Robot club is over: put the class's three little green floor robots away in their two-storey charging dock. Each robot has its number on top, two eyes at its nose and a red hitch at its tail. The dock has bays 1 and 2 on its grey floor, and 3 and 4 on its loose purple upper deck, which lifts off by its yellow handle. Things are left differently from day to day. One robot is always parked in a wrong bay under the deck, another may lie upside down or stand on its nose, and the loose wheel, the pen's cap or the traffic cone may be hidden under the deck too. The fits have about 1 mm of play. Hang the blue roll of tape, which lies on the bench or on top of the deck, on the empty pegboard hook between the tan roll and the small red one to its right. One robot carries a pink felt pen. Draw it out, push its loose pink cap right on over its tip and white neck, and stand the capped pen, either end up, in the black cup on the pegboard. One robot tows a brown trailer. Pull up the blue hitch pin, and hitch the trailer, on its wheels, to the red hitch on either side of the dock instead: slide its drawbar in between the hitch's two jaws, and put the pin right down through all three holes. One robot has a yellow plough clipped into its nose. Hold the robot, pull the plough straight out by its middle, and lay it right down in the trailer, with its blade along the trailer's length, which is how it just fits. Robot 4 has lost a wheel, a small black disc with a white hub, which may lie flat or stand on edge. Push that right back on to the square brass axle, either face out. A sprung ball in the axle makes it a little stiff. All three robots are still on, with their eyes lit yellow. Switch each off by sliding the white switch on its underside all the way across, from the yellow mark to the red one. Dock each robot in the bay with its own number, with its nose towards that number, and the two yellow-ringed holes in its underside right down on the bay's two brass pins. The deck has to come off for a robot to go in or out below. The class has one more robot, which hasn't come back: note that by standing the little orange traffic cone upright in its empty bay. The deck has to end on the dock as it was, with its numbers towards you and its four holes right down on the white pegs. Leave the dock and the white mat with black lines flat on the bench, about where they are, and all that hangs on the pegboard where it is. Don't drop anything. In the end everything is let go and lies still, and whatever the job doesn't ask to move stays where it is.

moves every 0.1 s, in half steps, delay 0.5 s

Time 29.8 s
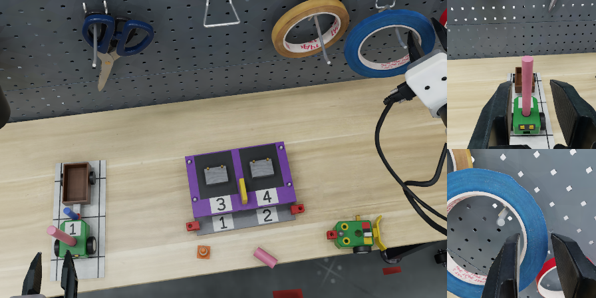C569 R565632344475504597572434521033e575626253 L445661276492518598600502508033e473633197

hold
hold
hold
hold
R505500476
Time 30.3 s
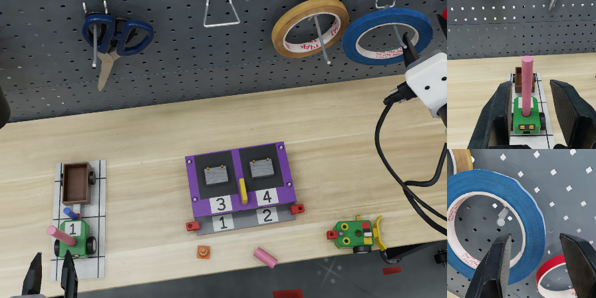C569 R565632344475504597572434521041e575626253 L445661276492518598600502508033e473633197

R508500453
R511496437
R513488437
R495504441492498503485
R476522443481496504485
R462536445475494507492
R470532462481494506500
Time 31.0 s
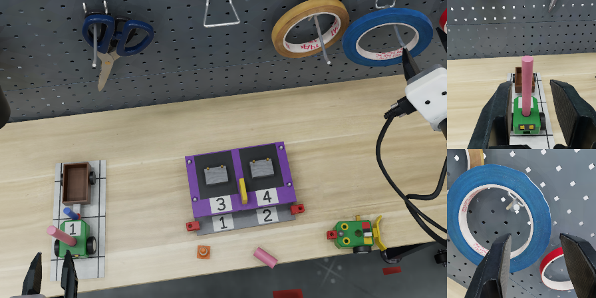C569 R565634339475505597571433522041e577627248 L445661276492518598600502508033e473633197

R468536460479494506500
R467544454475494505500
R458554443469492504500
R469540458477494503500
R469540458477494503500
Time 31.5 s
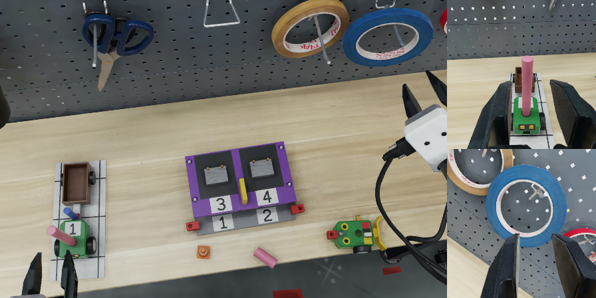C569 R560638326471514595572438531027e580630236 L445661276492518598600502508033e473633197

R465546452475492505500
R459556441469492506500
R469542456477494505500
R467542454477494505500
R464548447473492505500
